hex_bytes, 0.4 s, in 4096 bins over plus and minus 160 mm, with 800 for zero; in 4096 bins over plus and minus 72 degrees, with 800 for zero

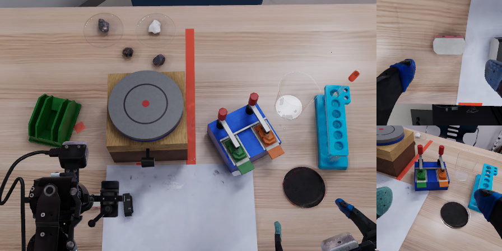R 187 708 130, -28 27 92, 94 -12 32, 94. L -192 845 180, -1 98 18, 100 0 2, 77. Camera 901, 0 93 36, 100 0 0

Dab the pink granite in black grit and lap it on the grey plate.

8008008008008008000008028208FD7FE8078073ED
